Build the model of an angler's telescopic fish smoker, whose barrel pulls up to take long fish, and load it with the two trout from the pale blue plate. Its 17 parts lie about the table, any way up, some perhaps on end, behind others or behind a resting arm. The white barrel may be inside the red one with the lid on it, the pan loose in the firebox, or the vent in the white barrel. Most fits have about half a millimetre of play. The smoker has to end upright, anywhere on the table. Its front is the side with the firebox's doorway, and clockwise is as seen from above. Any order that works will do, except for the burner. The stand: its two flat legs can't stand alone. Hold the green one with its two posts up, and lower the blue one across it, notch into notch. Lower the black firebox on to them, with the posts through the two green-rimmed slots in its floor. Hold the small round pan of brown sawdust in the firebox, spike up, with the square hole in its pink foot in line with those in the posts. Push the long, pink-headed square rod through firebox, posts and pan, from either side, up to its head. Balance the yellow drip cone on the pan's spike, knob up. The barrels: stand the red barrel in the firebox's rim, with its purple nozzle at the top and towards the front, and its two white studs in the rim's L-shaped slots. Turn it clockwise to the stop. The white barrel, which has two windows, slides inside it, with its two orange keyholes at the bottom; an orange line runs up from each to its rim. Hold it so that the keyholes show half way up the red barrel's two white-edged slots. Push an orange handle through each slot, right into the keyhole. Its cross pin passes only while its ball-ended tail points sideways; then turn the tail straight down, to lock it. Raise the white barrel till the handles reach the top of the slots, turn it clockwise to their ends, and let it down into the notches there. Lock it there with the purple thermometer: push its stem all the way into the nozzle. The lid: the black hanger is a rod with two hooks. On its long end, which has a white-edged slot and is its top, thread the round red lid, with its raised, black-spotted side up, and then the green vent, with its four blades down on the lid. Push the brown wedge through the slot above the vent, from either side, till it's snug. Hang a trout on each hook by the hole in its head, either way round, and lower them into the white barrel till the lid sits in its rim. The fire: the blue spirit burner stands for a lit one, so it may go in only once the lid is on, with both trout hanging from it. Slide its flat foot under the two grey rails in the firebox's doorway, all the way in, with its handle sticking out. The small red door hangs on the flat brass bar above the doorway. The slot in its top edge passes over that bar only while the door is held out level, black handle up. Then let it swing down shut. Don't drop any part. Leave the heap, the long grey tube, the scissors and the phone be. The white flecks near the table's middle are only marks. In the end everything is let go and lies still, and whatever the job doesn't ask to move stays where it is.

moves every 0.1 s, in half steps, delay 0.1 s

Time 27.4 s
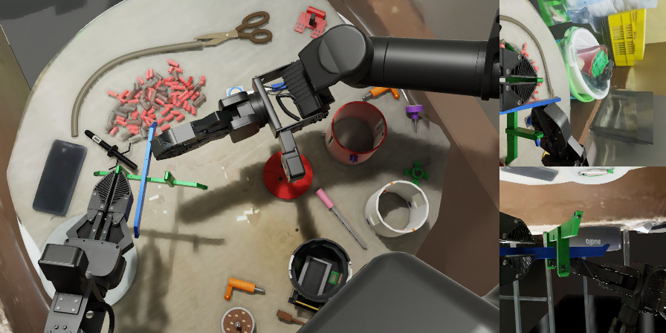C578 R464696297408500462500400501016e593658308 L452693288512534593599500487007e418630158

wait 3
R501506503
R502510505500502500490
R500510504
R500508500
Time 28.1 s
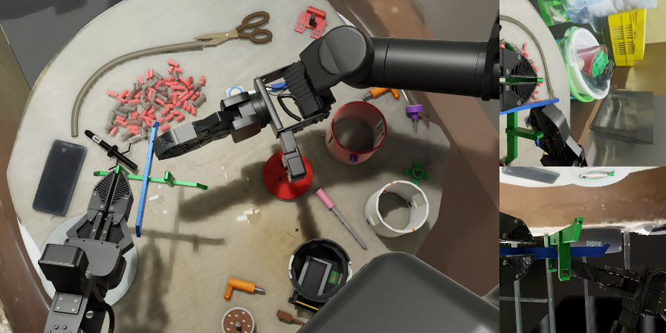C578 R465698298407500462500400500016e593658308 L452693288512534593599500487007e418630158

R498508499
R498510499
R498510499
R498510499
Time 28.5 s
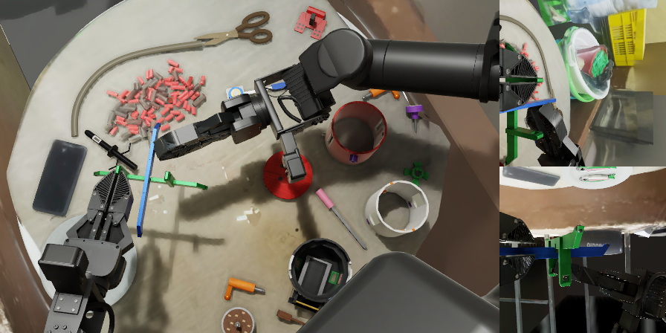C578 R465699298407500462500400500016e593659307 L452693288512534593599500487007e418630158

R498510499
R498510499
R498512499
R498510499
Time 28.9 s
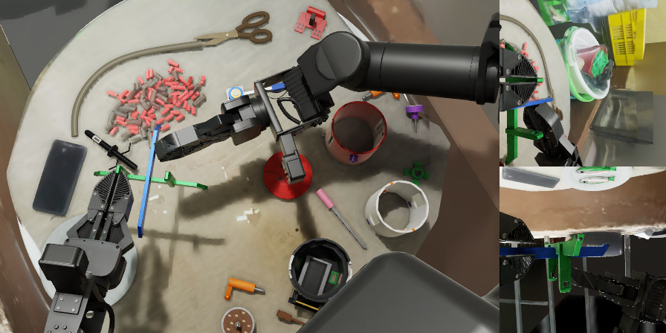C578 R465702298407500462500400500016e592660307 L452693288512534593599499487007e418630158

R499504502
hold
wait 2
R497500501500502500515
R498500499502502501515
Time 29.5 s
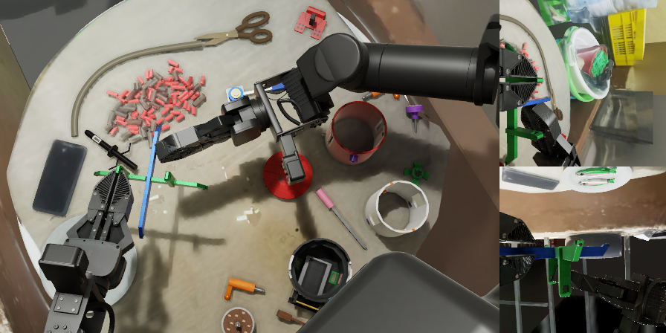C578 R464702298407500463500400500017e591660307 L452693288512534593599499487007e418630158

R500498500500500500513
R502500501500500500506
hold
hold
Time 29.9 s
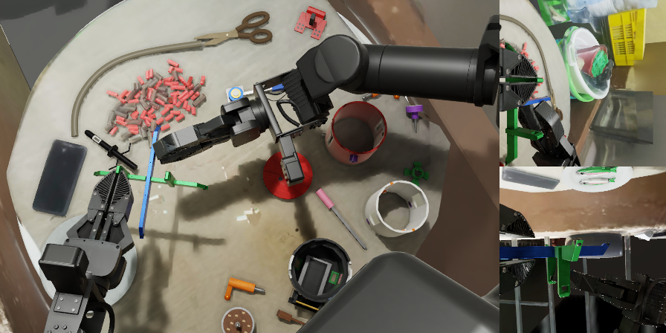C578 R464702298407500463500400500030e592660307 L452693288512534593599499487007e418630158

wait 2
R508500502
R513500504
R515502505
R510502503
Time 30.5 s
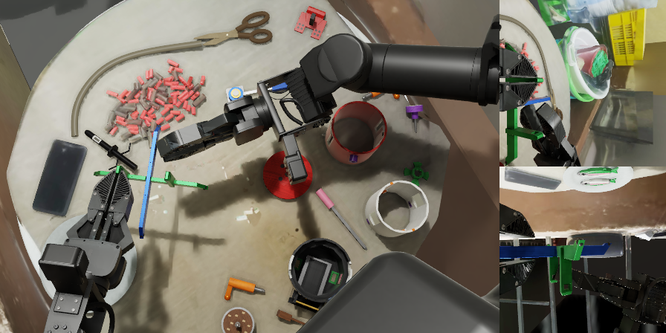C578 R466702299407500463500400500030e593659307 L452693288512534593599499487007e418630158

R508500502
R510500503
R513500504
R512502504
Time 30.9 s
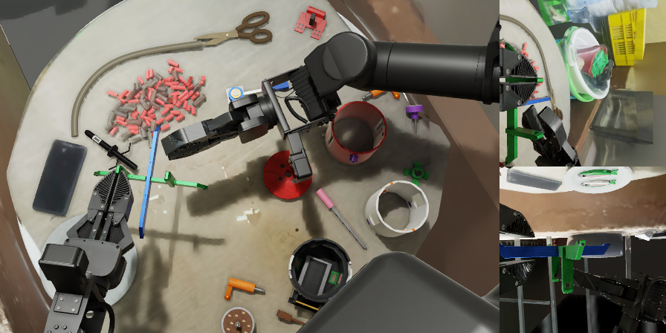C578 R468702300407500463500400500030e594659307 L452693288512534593599499487007e418630158

R506502501
hold
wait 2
R501500498e501502498
R498498495497500501500e502510492
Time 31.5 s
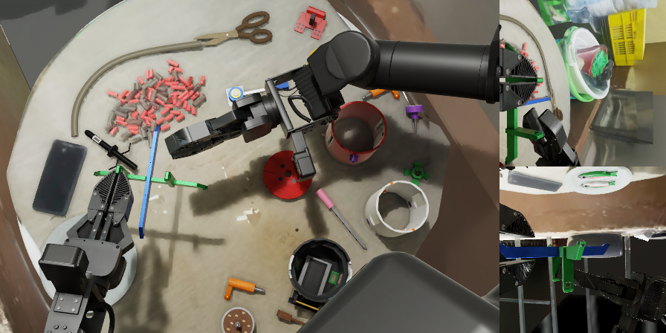C578 R469702299407500463500400500030e595660306 L452693288512534593599499487007e418630158

R496496491495502502500e504520482
R494494490492506503500e508532470
R499494493489508504500e516538459
R505498498487510503500e521542450
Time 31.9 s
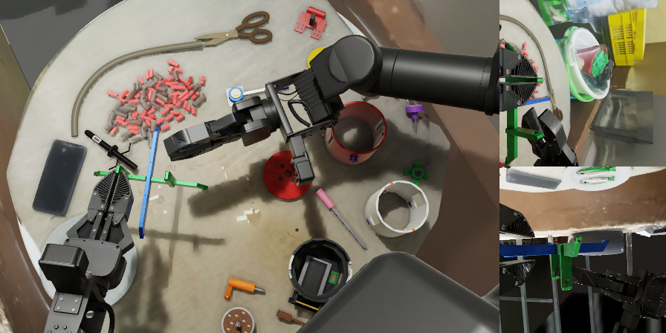C578 R469701298406497466502400505030e597664301 L452693288512534593599499487007e418630158

R513504509488516501500e527542442
R526510520489520499500e535540435
R541520530490520497500e538538429
R554530540490522493500e539532426
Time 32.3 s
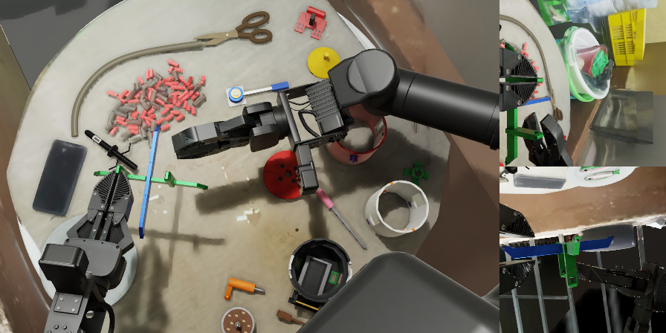C578 R473703302403496477501401511030e603671290 L452693288512534593599499487007e418630158

R564538546491524491500e542524425
R574542544492524489500e543516428
R576544540493522487500e542510434
R571540533496520489500e535504444
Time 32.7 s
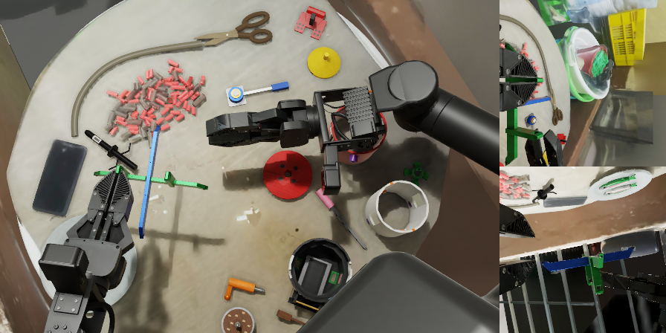C578 R489712312400504494495401516030e611675276 L452693288512534593599499487007e418630158

R557532524498516490500e527502455
R537520512497508492500e516500472
R513506504e505500489
hold
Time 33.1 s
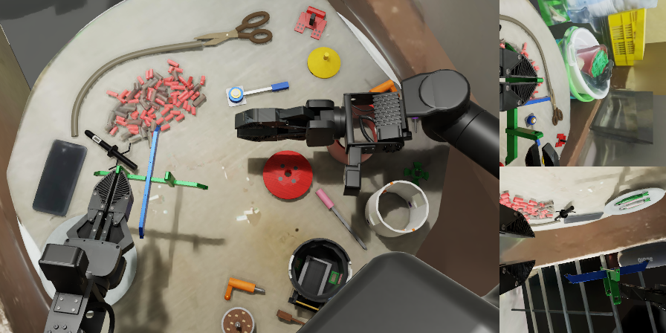C578 R495716314400509499491402517030e614676271 L452693288512534593599499487007e418630159

hold
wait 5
L504516502500494500493
L510530503500486500493
L525552504500478500493
